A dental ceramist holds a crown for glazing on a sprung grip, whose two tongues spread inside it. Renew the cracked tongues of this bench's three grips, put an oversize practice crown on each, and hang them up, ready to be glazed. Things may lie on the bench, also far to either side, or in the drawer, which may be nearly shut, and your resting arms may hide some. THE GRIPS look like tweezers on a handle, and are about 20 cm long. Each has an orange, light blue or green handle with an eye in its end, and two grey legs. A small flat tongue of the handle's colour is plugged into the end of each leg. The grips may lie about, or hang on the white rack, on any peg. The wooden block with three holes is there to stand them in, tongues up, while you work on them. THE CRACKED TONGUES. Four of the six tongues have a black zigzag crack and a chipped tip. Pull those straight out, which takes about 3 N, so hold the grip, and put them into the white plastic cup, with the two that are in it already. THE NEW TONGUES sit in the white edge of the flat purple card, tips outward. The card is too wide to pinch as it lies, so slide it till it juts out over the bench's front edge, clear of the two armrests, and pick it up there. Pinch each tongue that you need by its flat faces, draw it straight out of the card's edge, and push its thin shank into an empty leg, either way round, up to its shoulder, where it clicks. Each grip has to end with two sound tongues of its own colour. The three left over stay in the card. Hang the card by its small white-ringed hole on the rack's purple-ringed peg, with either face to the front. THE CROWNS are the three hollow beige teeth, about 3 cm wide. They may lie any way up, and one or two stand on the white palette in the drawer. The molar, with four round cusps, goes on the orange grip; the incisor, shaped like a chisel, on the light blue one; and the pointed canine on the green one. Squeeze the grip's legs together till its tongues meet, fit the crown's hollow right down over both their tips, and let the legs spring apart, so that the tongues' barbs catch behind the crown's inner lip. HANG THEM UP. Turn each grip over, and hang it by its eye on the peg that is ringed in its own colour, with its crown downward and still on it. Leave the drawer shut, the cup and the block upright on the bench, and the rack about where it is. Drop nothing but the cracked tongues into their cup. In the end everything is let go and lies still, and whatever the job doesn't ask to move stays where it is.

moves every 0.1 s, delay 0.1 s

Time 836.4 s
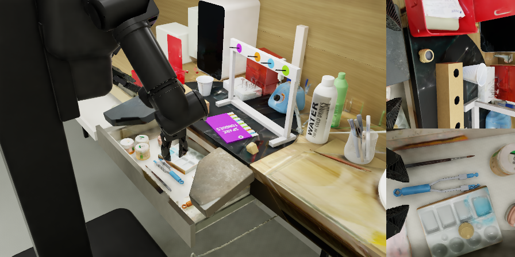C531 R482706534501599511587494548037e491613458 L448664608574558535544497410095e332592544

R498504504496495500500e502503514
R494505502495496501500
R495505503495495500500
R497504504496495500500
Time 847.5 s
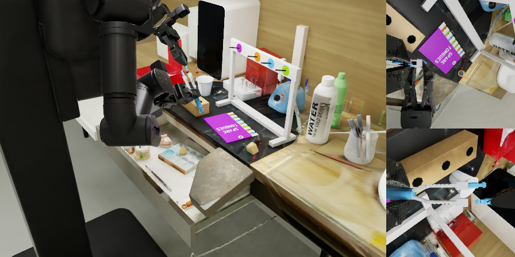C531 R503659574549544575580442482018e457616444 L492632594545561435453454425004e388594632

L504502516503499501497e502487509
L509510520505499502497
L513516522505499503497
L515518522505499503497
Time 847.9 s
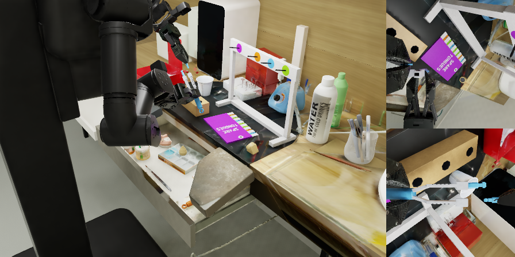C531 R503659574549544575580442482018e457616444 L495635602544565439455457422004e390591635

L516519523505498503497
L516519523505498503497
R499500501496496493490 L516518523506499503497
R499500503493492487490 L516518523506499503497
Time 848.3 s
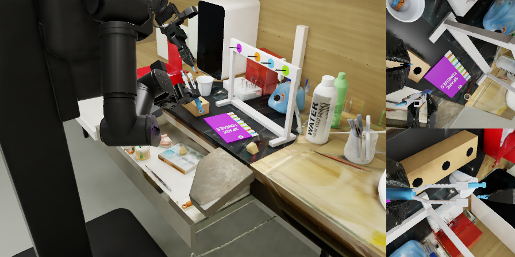C531 R503659574549544575576437487018e460616444 L502643612543572445459461417004e398589635

R498500505492490485490 L516518523505499503497
R500500504492490485490 L516519524505498503497
R500500504492489485490 L516519524506498503497
R500500504492489485490 L516518523506499503497
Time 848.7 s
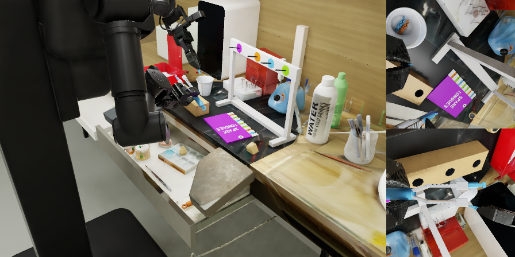C531 R503658575547542578564423503018e467615444 L507650621541577451462465414004e405587635

R500500504493489486490 L515517522505499503497
R500500504494490488490 L513515519504498502497
R501500503496492491490 L510512515504499502497
R500499503496491490490 L504507508
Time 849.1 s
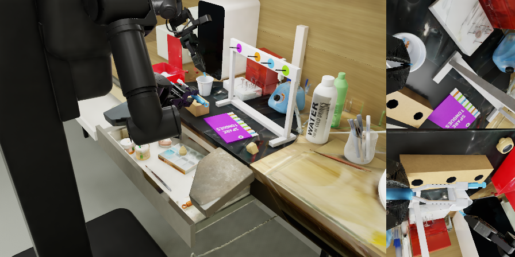C531 R502658576544540581548414517018e475613443 L512656629540581456465469412004e411586634

R500499503495489487490 L502502502
R500499504495487485490
R501500505496486486490
R502500505497485487490
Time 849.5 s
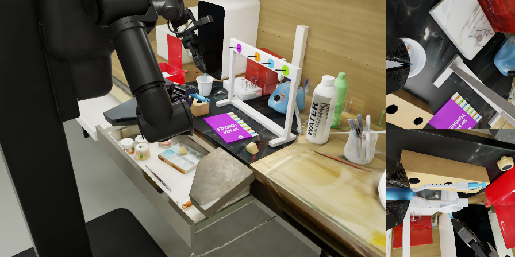C531 R501658578536537586527408528018e483609442 L513656629539581456465469412004e413586633

R503498505498485486490
R503497505500485487490
R501497506502484489490
R503497506503484492490
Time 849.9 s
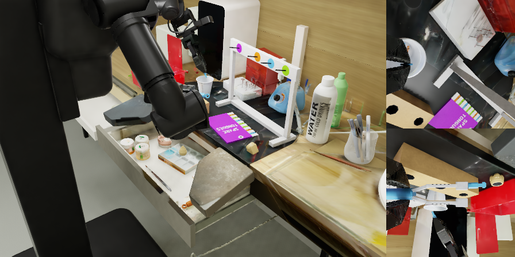C531 R500657581521532593505405531018e491604442 L513656629539581457465470411004e413586633

R504497506504485494490
R506497505504490496490
R505497505505491500490
R501496507507489503490
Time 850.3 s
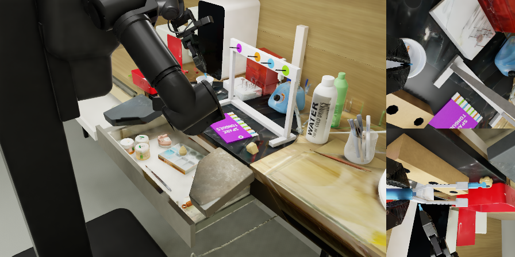C531 R499656583504525597497403525018e497601443 L513656629539581457465470411004e413586633

R505496506506491502490
R507497504503497500490
R503497503
R500498502
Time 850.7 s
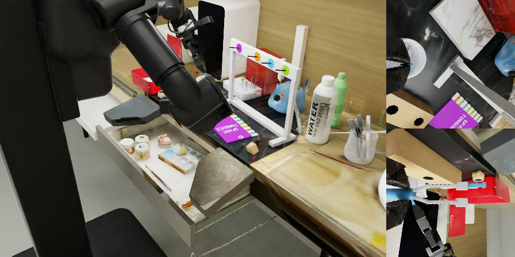C531 R500656584497520598497402520018e500600445 L513656629539581457465470411004e413586633

R500498502
R500499501
hold
R499497504505496506490
R499495507509492512490
R505496507508494514490
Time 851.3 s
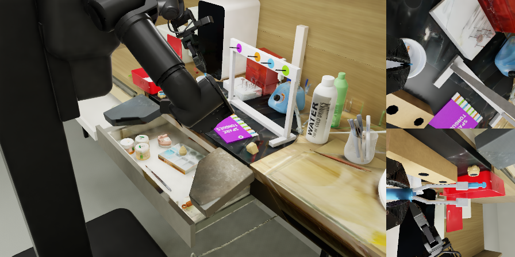C531 R499654585488511599508401512018e501601448 L513656629539581457465470411004e413586633

R505495507507496515490
R502496506506498517490
R503497506505500518490
R502497505504502519490
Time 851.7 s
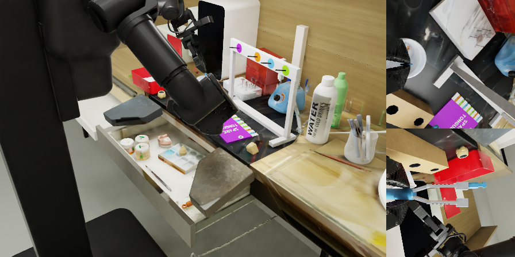C531 R500652587485499599533406504018e502604454 L513656629539581457465470411004e413586633

R502498504503503519490
R501498502503504518490
R501499501503505518490
R501499501502506519490
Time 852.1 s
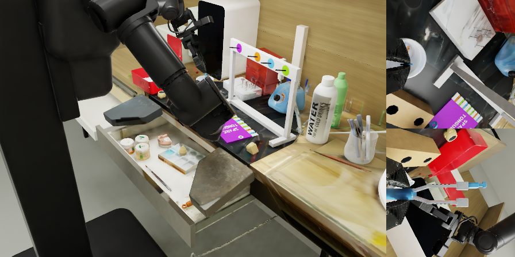C531 R501650589493492599557418497018e499607456 L513656629539581457465470411004e413586633

R501499501501506519490
R500499500501507518490
R500499500502508517490
R499500500502509517490
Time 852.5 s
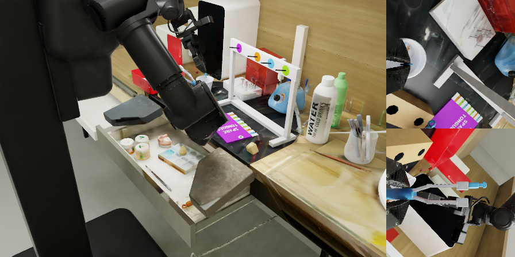C531 R502650589505490599573433490018e495609456 L513656629539581457465470411004e413586633

R500499500501510517490
R500498500502511517490
R500498499502511516490
R499500499502512515490
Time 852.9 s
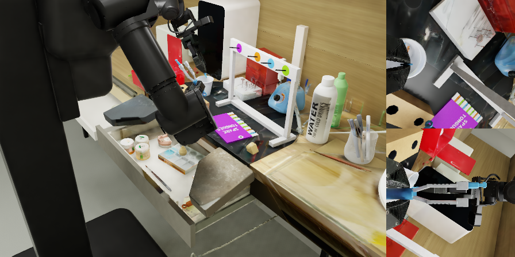C531 R504650589523491597584452476018e489612454 L513656629539581457465470411004e413586633

R500499499503513515490
R499499499503513515490
R500499499503514514490
R500498499504515513490
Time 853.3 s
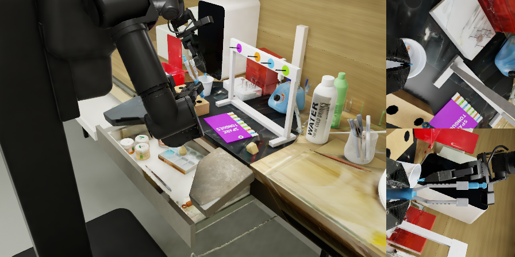C531 R505649588543495590585470457018e481615454 L513656629539581457465470411004e413586633

R500499500504515512490
R500499500504515511490
R501499499505516510490
R500499499506517510490
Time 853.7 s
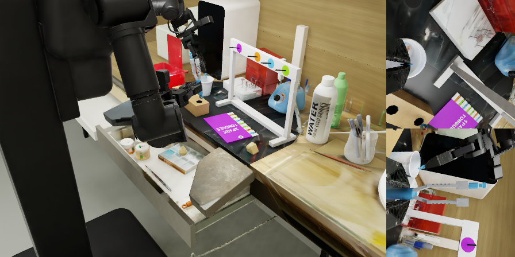C531 R507648588563497578577485437018e472620457 L513656629539581457465470411004e413586633

R500501499505517509490
R500501500505517508490
R501501500506518506490
R500501501504510504490
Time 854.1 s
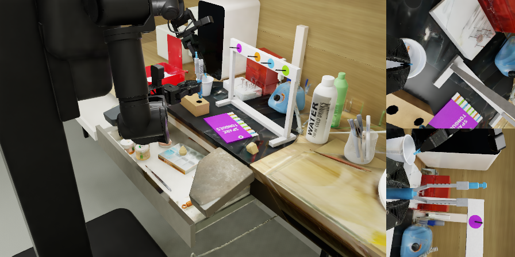C531 R508648586581500559559498419018e462623464 L513656629539581457465470411004e413586633

R498501502501502502490e498501506
hold
hold
hold
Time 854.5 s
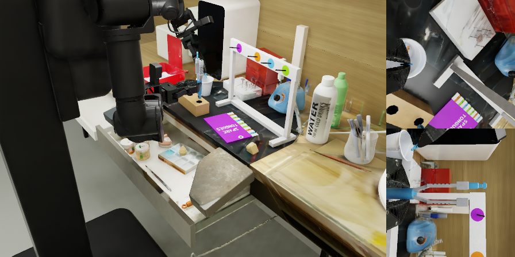C531 R507649587582501557557500418018e459624468 L513656629539581457465470411004e413586633

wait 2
R499505499 L500500500500500500514
R498511497 L500500500500500500513
R498512498 L500500500500500500511
R498509500 L500500500500500500505
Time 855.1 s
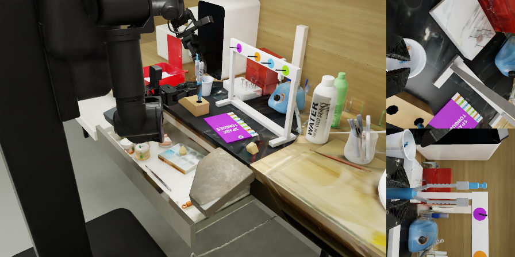C531 R507652586582501557557500418018e460624468 L513656629539581457465470411015e413586633

R499505501e509500503 L500496500
R499503500e512499502 L500492500
L500490500
L500492500
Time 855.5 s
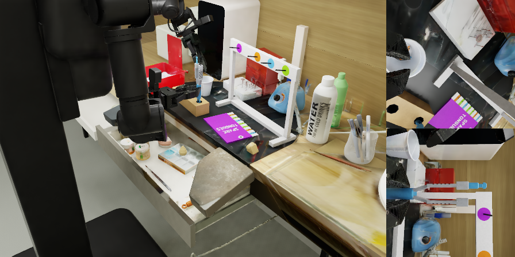C531 R507653586582501557557500418018e462624469 L513654629539582457465470411016e413585634

R500502501 L500495500
R499504501 L500497500
R500503501e508499502
R501503500e510499501
